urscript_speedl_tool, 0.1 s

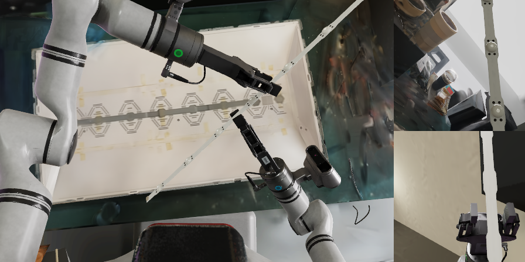R 78 593 127, -54 -60 59, -14 76 64, 14. L 125 555 182, 89 39 -26, 15 -76 -64, 37. Camera 897, 0 98 17, 100 0 0

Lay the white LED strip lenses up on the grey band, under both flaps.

speedl(in_tool([0.000, 0.000, 0.000, 0.00, 0.00, 0.00]), a=5) # right
rq_move(255) # right
speedl(in_tool([0.000, 0.000, 0.000, 0.00, 0.00, 0.00]), a=5) # left
rq_move(255) # left
